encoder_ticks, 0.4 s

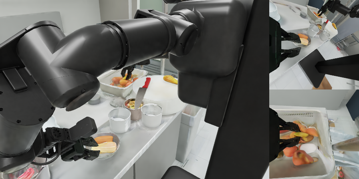R joints -44 -20 31 -49 -120 -8 -57, 641 -321 64, 40 -9 -91, -92 -6 -39, 21. L joints -17 95 -64 -86 -13 -60 -11, 203 360 145, 4 -69 -72, -80 41 -44, 20. Camera -227 663 685, 54 -69 -48, -79 -61 -1
1544,1822,2397,1492,685,1961,1396,21,1852,3127,1316,1064,1898,1370,1922,20

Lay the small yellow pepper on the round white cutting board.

1593,1767,2375,1304,690,1918,1291,14,1852,3127,1316,1064,1898,1370,1922,21
